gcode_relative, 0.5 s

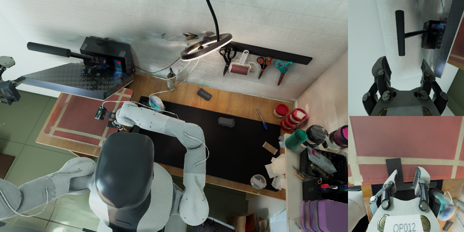R 346 269 126, 14 54 -83, 99 -1 17, 43. L 269 486 605, 92 -31 -23, -25 -1 -97, 83. Camera -55 -176 1234, 41 11 -91, 25 -97 0

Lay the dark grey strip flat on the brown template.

T1 G91 G1 X0.2 Y-15.4 Z0.7 A0.0 B0.0 C0.0 S43.2
T2 G91 G1 X0.0 Y0.0 Z0.0 A0.0 B0.0 C0.0 S83.9
